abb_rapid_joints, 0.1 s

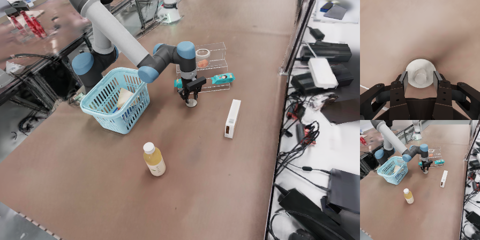R joints -185 -65 112 -137 -90 32, 560 89 40, 1 0 -100, -60 -80 0, 42. Camera 875 -595 759, -33 56 -76, 91 39 -11
MoveAbsJ [-184.6,-64.9,111.5,-137.0,-89.8,32.0], vmax, fine, tool0;
g_MoveTo 42.1;

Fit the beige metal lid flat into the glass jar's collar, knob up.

MoveAbsJ [-184.5,-64.3,111.6,-137.3,-89.9,32.0], vmax, fine, tool0;
g_MoveTo 41.9;
